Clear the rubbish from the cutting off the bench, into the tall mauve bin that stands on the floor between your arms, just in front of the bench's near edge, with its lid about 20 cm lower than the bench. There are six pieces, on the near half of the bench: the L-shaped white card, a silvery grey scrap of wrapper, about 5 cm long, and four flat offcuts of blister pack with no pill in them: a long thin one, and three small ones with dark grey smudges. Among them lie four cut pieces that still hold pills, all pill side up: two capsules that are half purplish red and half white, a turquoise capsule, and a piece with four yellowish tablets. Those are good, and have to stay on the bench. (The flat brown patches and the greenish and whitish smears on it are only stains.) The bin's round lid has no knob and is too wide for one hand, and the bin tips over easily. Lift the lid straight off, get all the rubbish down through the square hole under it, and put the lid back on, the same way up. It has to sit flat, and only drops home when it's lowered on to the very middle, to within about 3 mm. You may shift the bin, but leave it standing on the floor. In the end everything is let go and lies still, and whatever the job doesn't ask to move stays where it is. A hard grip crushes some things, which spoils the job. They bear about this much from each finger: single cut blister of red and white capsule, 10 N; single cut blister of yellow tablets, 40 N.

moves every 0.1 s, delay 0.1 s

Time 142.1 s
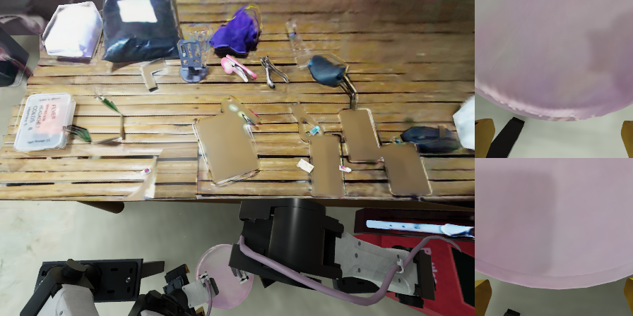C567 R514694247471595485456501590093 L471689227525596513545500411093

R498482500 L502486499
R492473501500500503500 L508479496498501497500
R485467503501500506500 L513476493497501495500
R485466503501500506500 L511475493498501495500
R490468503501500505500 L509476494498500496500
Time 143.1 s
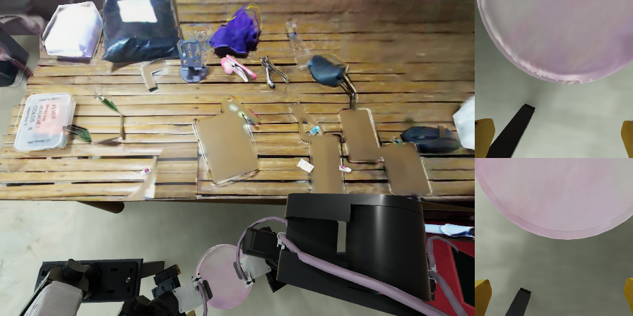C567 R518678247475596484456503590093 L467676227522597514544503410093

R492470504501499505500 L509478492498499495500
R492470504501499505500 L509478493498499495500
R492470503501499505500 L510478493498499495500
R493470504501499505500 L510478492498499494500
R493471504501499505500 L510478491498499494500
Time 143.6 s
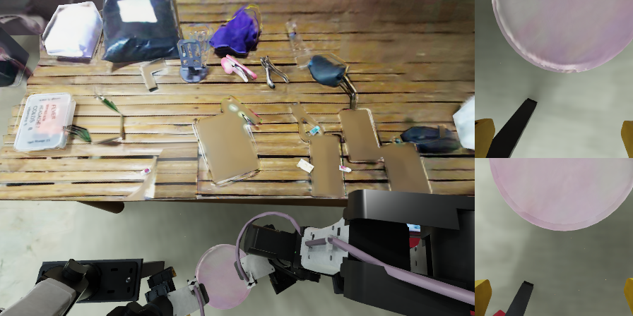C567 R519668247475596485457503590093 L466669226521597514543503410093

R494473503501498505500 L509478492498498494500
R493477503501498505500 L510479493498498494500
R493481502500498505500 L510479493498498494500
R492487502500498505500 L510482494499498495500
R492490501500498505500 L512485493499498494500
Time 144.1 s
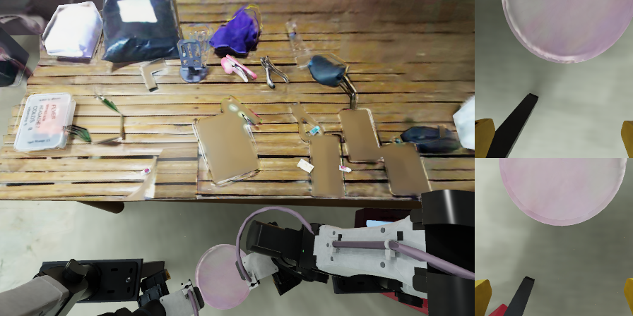C567 R520661248475596485457503590093 L464663225520597514543504410093

R500500500500500500500 L500500500500500500500
L500500500500500500500
L506496497
L512498495498500496500
L516497494497500494500
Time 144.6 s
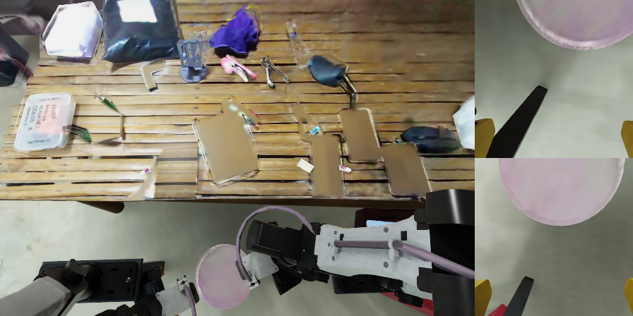C567 R520661248475596485457503590093 L459666228514598516543509410093

L513497495498500495500
L510497496499500496500
L510497496499500496500
L510497497499500497500
L514499497499499496500
L516501496499500495500
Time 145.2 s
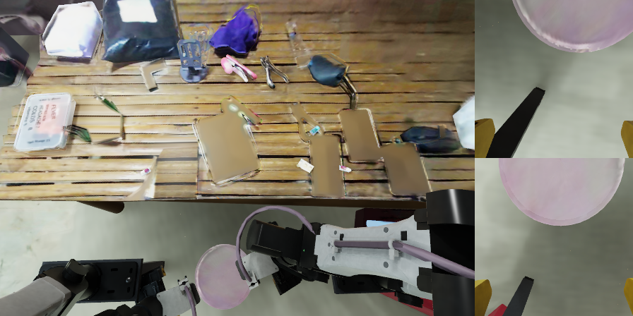C567 R520661248475596485457503590093 L460666227516598515543507410093

L522504497498500494500
L525506498499500495500
L528508498499500495500
L528508497499501494500
L523506498500501495500
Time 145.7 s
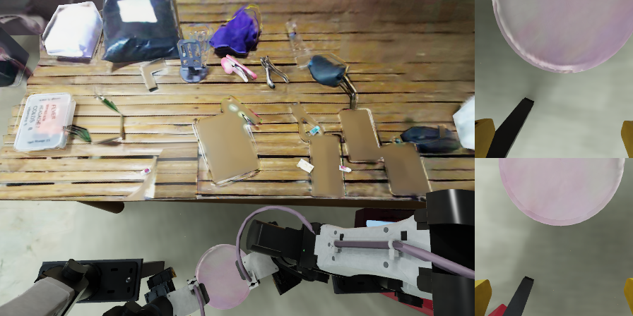C567 R520661248475596485457503590093 L468668226523597512545501411093

L519505499501501497500
L518504499500500497500
L519503499500500496500
L517503499500500496500
L514503499500501497500
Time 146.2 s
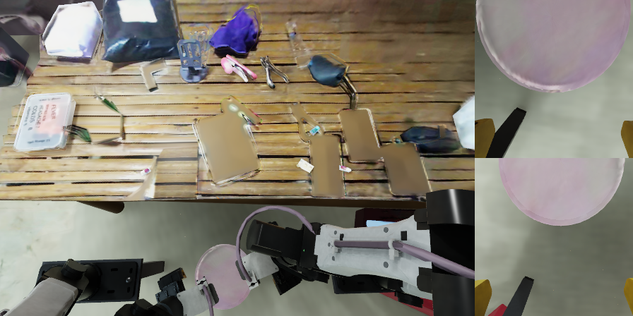C567 R520661248475596485457503590093 L473670225526596511545498411093

L514503500
L515502500500500497500
L515502499500500497500
L512501499
L509501499
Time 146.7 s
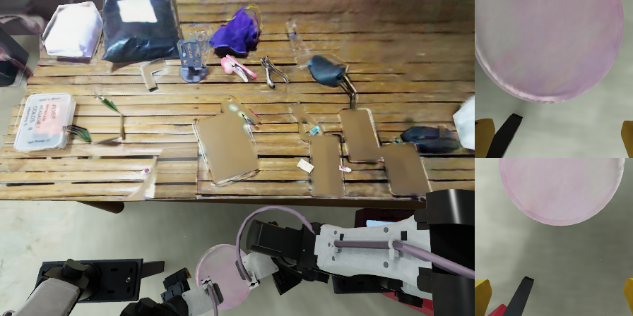C567 R520661248475596485457503590093 L476672225528595511545496411093

L509500499
L509500499
L508500499
L508500500
L506500500
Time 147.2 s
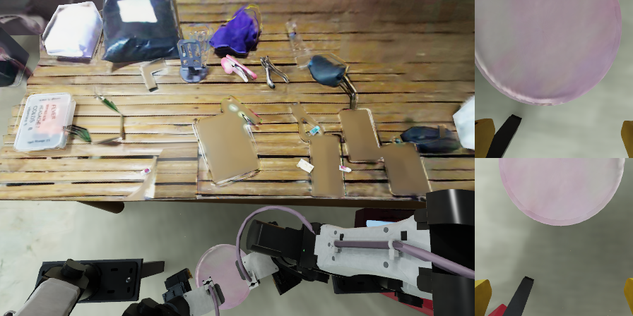C567 R520661248475596485457503590093 L477672225529595510545496411093

L504500501
L502500501
hold
hold
hold
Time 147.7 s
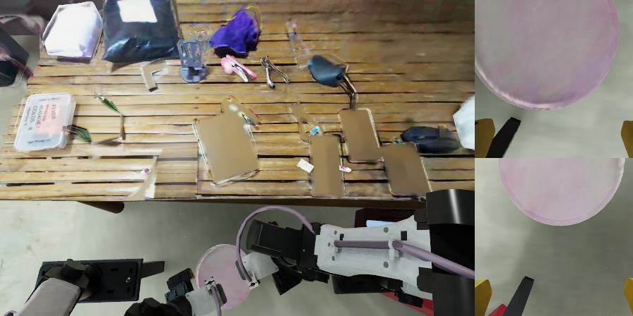C567 R520661248475596485457503590093 L478672225530595511545496411093

hold
hold
hold
hold
hold
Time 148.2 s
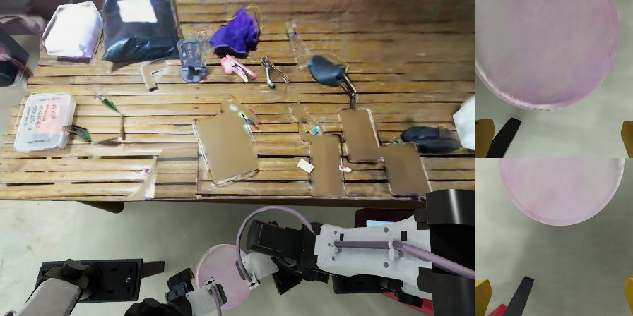C567 R520661248475596485457503590093 L478672225530595511545496411093

hold
hold
hold
hold
hold
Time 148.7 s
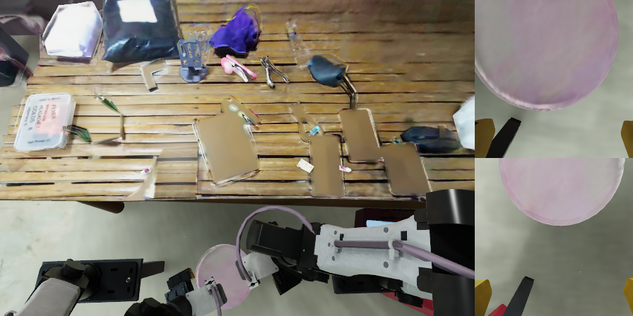C567 R520661248475596485457503590093 L478672225530595511545496411093

done
